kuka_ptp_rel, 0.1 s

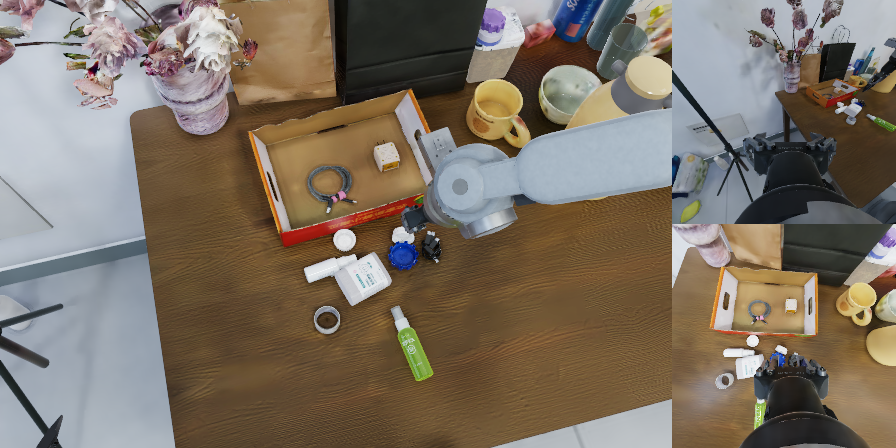R joints 32 58 -101 103 147 -13 47, 480 -142 112, 29 0 -96, 11 -99 3, 40. L joints 110 -68 -89 -115 -12 28 67, 309 457 217, 76 -30 -58, -39 -92 -3, 102. Camera 103 96 1047, 40 -10 -91, -24 -97 0

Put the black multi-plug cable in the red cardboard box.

R: PTP_REL {A1 -3.12, A2 -1.51, A3 1.68, A4 -0.43, A5 -0.66, A6 2.08, A7 1.28}
R: GRIP(40.6)
